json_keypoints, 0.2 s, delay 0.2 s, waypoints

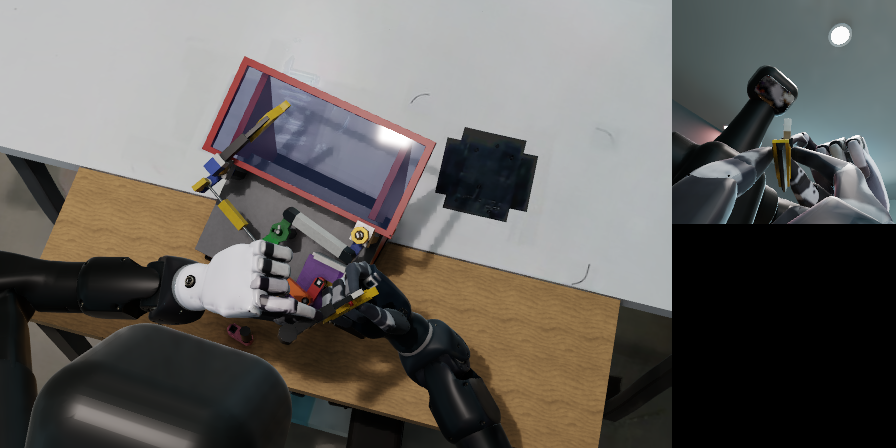R 339 -57 306, -48 14 87, 63 75 22, 11, tips 1 93 167, 1 129 179, -12 97 120, -32 101 120, -51 103 119. L 291 -26 342, 10 -98 -18, -9 -19 98, 10, tips -13 113 154, -13 152 159, 5 116 106, 20 117 104, 41 119 105. Camera -16 -147 1315, 39 13 -91, 31 -95 0
{"right": {"points": [396.3, -73.7, 202.4, 329.3, -68.3, 303.0, 348.6, -45.4, 310.0], "thumb": [1.1, 93.4, 166.6], "index": [1.3, 129.5, 178.9], "middle": [-12.0, 96.7, 120.1], "ring": [-32.1, 100.7, 119.6], "little": [-50.7, 103.5, 118.7]}, "left": {"points": [279.4, 91.4, 363.5, 289.7, -28.9, 356.4, 292.4, -23.2, 327.2], "thumb": [-12.8, 112.8, 154.4], "index": [-13.0, 151.5, 159.4], "middle": [4.7, 115.9, 106.3], "ring": [20.1, 116.5, 103.6], "little": [41.1, 119.4, 104.5]}}

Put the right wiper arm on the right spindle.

{"right": {"points": [394.9, -72.7, 201.6, 333.3, -62.2, 304.5, 345.8, -47.2, 308.5], "thumb": [1.1, 93.2, 166.7]}, "left": {"points": [279.7, 91.3, 363.5, 290.3, -28.0, 351.0, 292.0, -24.1, 331.5], "thumb": [-12.9, 112.6, 154.5], "index": [-13.0, 151.6, 159.5]}}
